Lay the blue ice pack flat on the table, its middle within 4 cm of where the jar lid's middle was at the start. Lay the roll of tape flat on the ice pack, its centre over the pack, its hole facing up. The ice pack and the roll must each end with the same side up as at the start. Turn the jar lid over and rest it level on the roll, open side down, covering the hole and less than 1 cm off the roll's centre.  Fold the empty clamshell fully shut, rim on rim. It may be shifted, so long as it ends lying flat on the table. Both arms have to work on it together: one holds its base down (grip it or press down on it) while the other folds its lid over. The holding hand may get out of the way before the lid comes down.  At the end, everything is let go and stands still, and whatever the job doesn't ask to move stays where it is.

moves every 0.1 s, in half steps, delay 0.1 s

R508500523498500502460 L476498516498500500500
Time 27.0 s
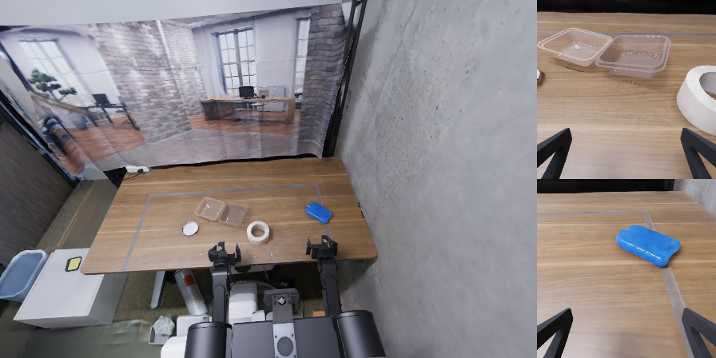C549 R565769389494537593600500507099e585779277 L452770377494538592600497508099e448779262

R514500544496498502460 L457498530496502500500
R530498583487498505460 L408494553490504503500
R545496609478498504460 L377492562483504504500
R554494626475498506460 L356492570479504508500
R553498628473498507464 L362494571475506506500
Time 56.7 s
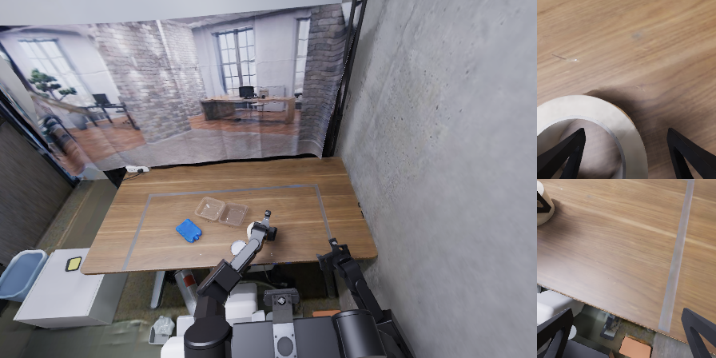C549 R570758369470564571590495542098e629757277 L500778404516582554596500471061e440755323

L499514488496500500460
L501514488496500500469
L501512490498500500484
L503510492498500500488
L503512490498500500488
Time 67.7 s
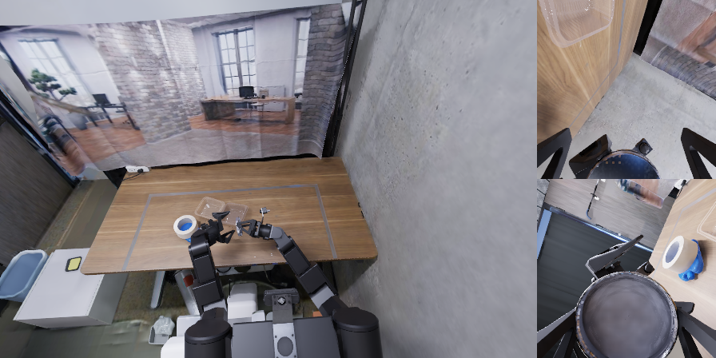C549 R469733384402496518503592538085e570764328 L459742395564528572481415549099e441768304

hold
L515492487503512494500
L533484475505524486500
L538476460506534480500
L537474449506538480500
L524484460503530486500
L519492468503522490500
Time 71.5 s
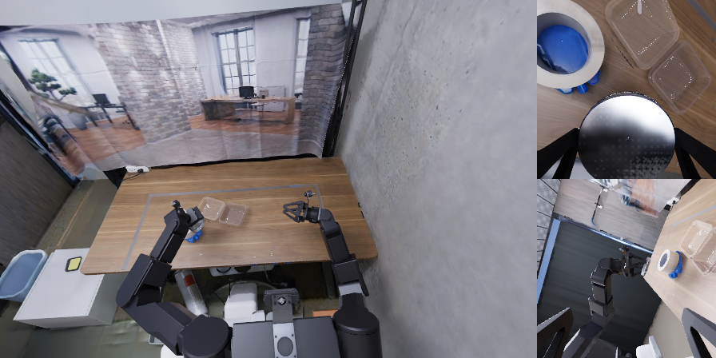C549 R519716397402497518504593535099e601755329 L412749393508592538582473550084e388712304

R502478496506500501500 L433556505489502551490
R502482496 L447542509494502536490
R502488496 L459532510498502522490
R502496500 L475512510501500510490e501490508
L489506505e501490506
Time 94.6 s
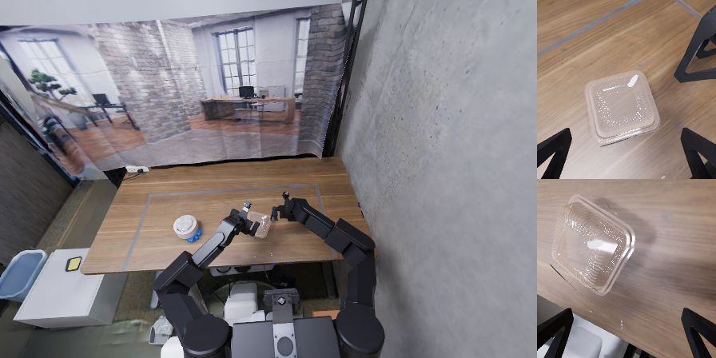C549 R516757407456589509588541524098e598715357 L481743398536570561586500449099e407731320

hold
hold
hold
hold
hold
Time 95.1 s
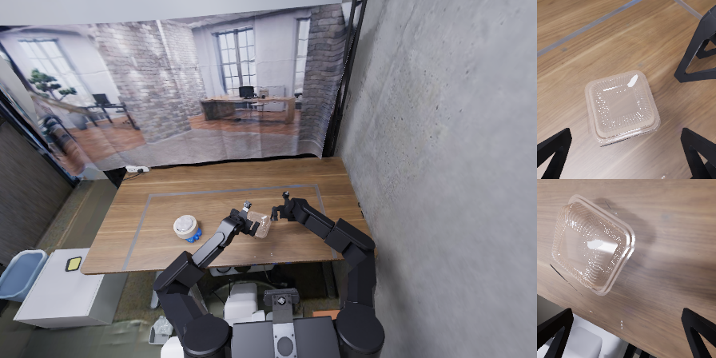C549 R516757407456589509588541524098e598715357 L481743398536570561586500449099e407731320

hold
hold
hold
hold
hold
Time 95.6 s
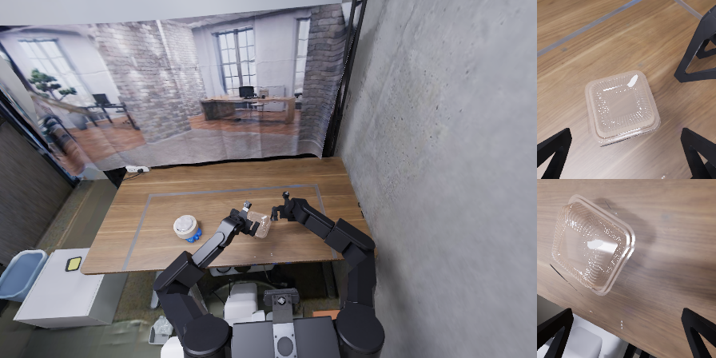C549 R516757407456589509588541524098e598715357 L481743398536570561586500449099e407731320

done
